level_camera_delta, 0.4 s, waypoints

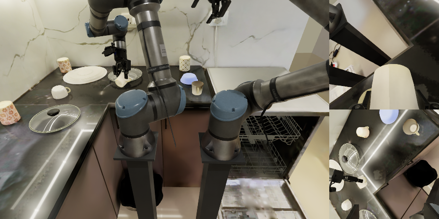R 134 122 805, -40 85 35, 57 53 -62, 87. L -259 480 1014, 8 78 -63, -79 44 44, 62. Camera 579, -1 57 82, 100 3 0

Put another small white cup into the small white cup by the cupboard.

L500413499529519461460
